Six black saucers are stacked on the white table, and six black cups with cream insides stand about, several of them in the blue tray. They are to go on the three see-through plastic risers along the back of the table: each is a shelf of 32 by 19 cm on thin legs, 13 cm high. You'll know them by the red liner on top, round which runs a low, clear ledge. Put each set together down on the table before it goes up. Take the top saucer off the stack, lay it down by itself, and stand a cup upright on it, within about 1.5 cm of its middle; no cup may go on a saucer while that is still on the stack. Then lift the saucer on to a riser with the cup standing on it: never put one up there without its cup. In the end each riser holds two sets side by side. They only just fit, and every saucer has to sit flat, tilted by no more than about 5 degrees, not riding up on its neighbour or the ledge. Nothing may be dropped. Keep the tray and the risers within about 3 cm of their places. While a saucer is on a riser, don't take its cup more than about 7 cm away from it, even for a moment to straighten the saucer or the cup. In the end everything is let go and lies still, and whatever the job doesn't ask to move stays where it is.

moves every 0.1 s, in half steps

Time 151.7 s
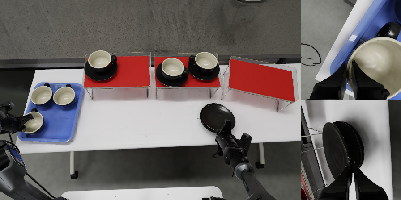C561 R582714332511570570490571430006 L360721332495598519584494554008

R503482514508500498495
R502488510
R502492506
R502494506
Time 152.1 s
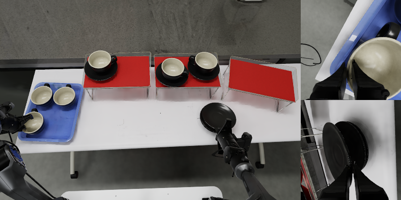C561 R582713333511568572490573433006 L360721332495598519584494554008

R502496504
hold
hold
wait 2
R478500499506492498495
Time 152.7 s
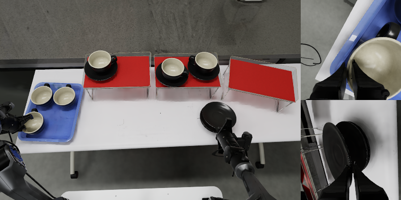C561 R582712334511567573491574433006 L360721332495598519584494554008

R456498500514484499495
R428496498520476499495
R412496496520470499495
R426496494516474499495
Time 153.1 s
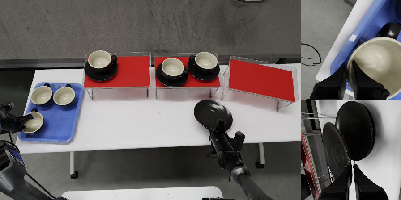C561 R572711334502560580499580440006 L360721332495598519584494554008

R426496496512474501495
R420496500510472500495
R416498500508472500495
R412502498506470500495 L500484500
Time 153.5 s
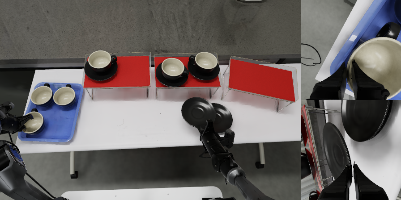C561 R559710334490555583508583445006 L360721332495598519584494554008

R412506496502470500495 L498470500
R410508496500468500495 L498458502
R408504493500468500495 L496434508504500504493
R404500491502468500495 L493410516510500506493
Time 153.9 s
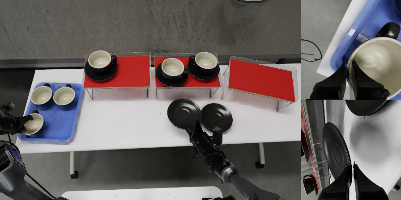C561 R546711333476556579517583447006 L362718330498599514585494553008

R404498489502468500495 L495396518512498507493
R407502487502470500495 L523412521512502507493
R407504485502470502495 L551434525510506504493
R413506484504472502495 L565454527508508504493
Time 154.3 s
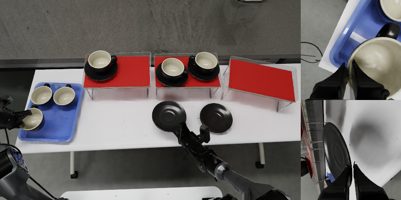C561 R531712330463556574526583450006 L367708332497599516587495549008

R422514488504476502495 L575470522508508502493
R430522491504480502495 L577478516508506502493
R438524493504482502495 L573482516508506502493
R444530495504484502495 L571484518510506504493
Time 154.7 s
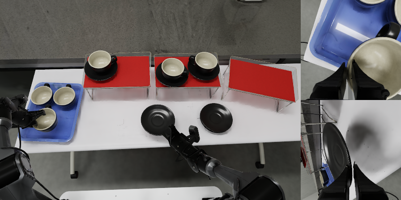C561 R522716329456557570531582453006 L380707332499599514590494544008

R446534495504486502495 L573486518510508504493
R450534496504486502495 L569488515510508502493
R454532494504486502495 L571488520510508502493
R460530492504488504495 L575490522510510502493
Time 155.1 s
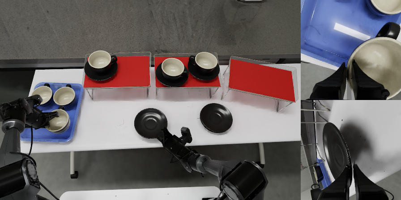C561 R515724328452557566535582454006 L395706332500599514593495537008

R462524492504488504495 L573490524510510502493
R470516493504492504495 L575490528510510500493
R478510493504494504495 L575490532510510500493
R486506495504496504495 L572490536510510500493
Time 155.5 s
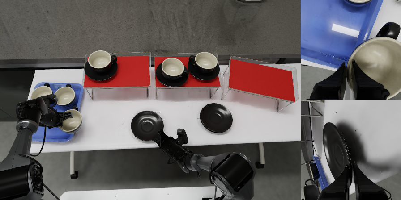C561 R512729327450557565536582456006 L407707333501599514595495529008

R490506496 L574490538510510500493
R492506496 L576490540510510500493
R494506494 L574490542510510500493
R496504494 L576488542510510500493
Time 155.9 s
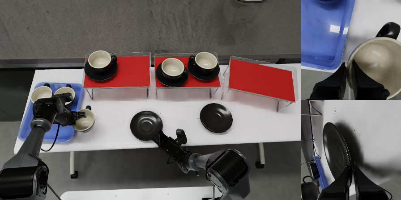C561 R511730328449556565535583457006 L422707335502599514598495520008

R498502492 L578488544512510501493
R498500490 L576490542510508498493
R500500490498498500514 L578490538510508498493
R500500490498498500511 L582490536510510498493
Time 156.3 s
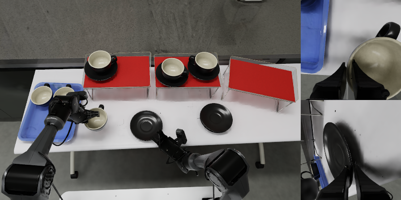C561 R511730328448555566535583458009 L434706338503599515599495513008

R498500490498498500506 L581490532508510498493
R505496482 L583490530508510498493
R511494479 L585492528508510496493
R517494475 L583492528508508496493
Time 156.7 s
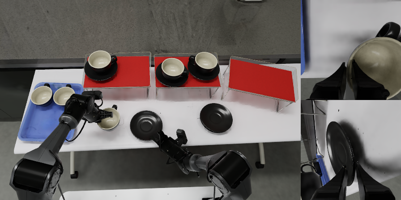C561 R511728327447553566534585459016 L449707339504599515600495504008

R519494471498498498500 L585492528508508496493
R522492469498498500500 L587492528508508496493
R522494469 L585492528508508496493
R519496473500498500506 L585494528508508496493
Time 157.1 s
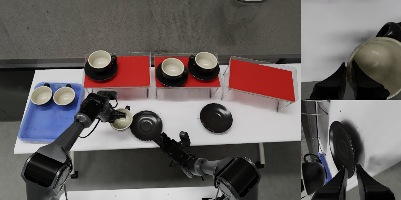C561 R513725323446552567533585460017 L463708340506599514600495497008

R517498475502498502506 L587496530508508496493
R515502477 L585496530508508496493
R511504483 L581494528508506496493
R507508488 L571492526508504496493
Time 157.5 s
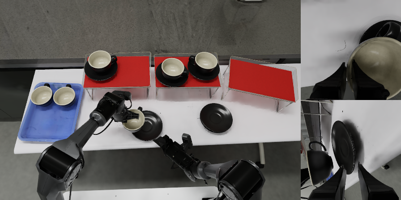C561 R515723321445550567532587462021 L476711342506599513599495491008

R504510490 L559490523510502494493
R504512490 L549486522510502494493
R504512490 L541484522510502494493
R506512490 L533480524510500494493
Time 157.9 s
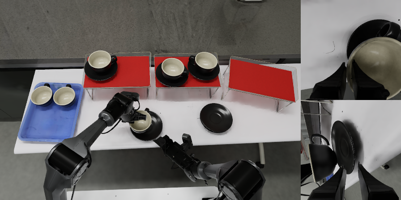C561 R515723321445550567532587462021 L482713342506599513599495488008

R504510492 L527480521510500494493
R502508496 L525480521510498494493
R500504498 L525480519510498494493
R502504498 L527478519510500494493
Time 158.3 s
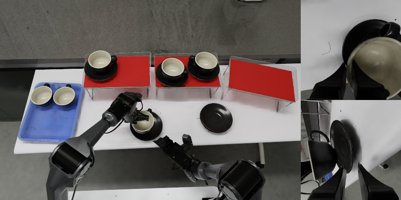C561 R515724320445550567532586461021 L486714342506599513599495487008

R502504498 L527478519510500494493
R502504498 L525478521510500494493
L519476521510498494493
L513474521510498494493
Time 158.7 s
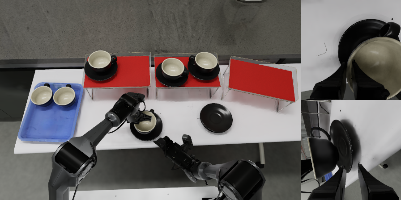C561 R515724320445551567532586461021 L488714342506599513599496486008

L511474521510498494493
L511474521510498493493
L511472521510498493493
L511474521510498493493
L507476518508498494493
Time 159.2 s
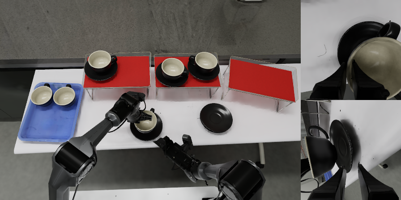C561 R515724320445551567532586461021 L488714343507599514599495486008

L505482514506498496493
L504486510506498496493
L500492506
L500494504
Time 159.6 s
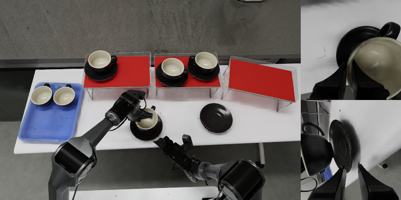C561 R515724320445551566533586461021 L489711344509598517599494487008

hold
hold
hold
L500520498
L500538498
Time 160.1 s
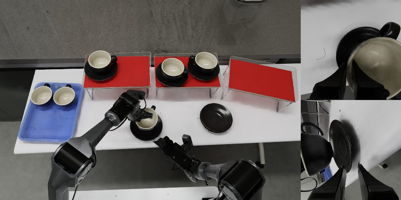C561 R515724320445551566533586461021 L489712344509598518599493487008

L500548498
L500548498
L500544498
L500540498496500502493
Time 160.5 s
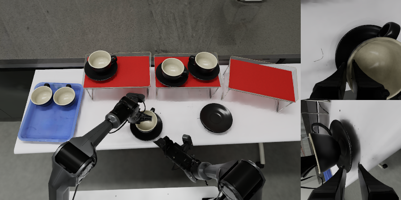C561 R515724320445551566533586461021 L489717344509598518599493487008

L500528498
L500520498
L500514496498500502515
L500512498498500502515
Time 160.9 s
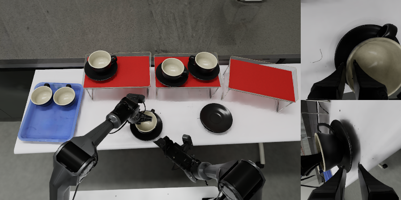C561 R515724320445551566533586461021 L489719345509598518599493487016

L500512496496500502510
L498512494
L498512494
L498510494
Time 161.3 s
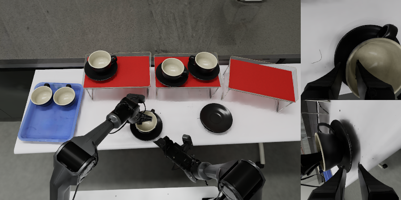C561 R515724320445551566533586461021 L489720345509598518599493487021

L496492492
L496474492
L496456490
L497440488
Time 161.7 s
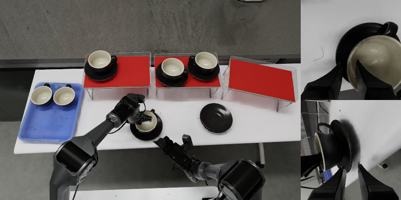C561 R515724320445551566533586461021 L489718344508598516599494488021

L497442488
L497450488
L498468492
L498482494
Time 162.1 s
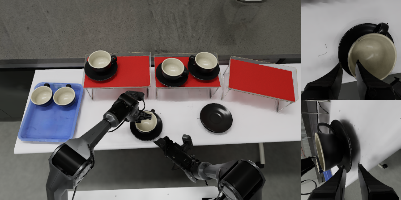C561 R515724320445551566533586461021 L488711343508598516599494488021

L500490496
L500492498
L500492498
L500492496
L500492498
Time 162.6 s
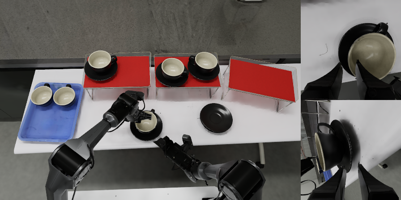C561 R515724320445551566533586461021 L488710342508598516599494488021

L502494498
hold
hold
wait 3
R493508516502502500500 L478496503502496500500
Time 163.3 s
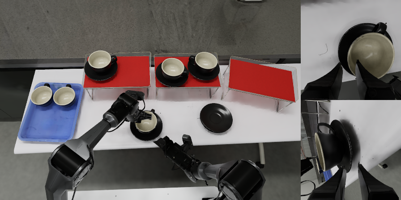C561 R515724320445551566533586461021 L488709342508598517599494487021

R485514529 L454492506504492498500
R480510535 L427492508506486498500
R480496535506502504500 L411494514508482498500
R480492531508502504500 L407496513508480498500
